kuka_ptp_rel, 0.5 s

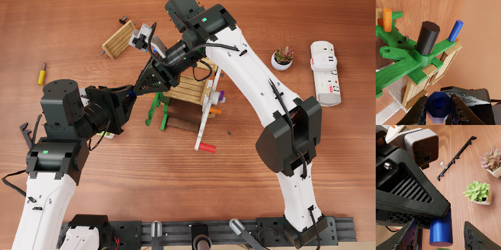R joints 33 128 125 -72 -61 -26, 322 123 237, -35 81 -47, 77 -4 -64, 40. L joints -4 59 45 -22 29 -100, 309 148 228, 68 -53 -51, 66 12 75, 18. Camera 27 19 880, 30 0 -95, -3 -100 -1

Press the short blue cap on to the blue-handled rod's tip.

R: PTP_REL {A1 -0.04, A2 -1.07, A3 -2.06, A4 1.80, A5 -0.28, A6 0.83}
R: GRIP(39.1)
L: GRIP(0.0)
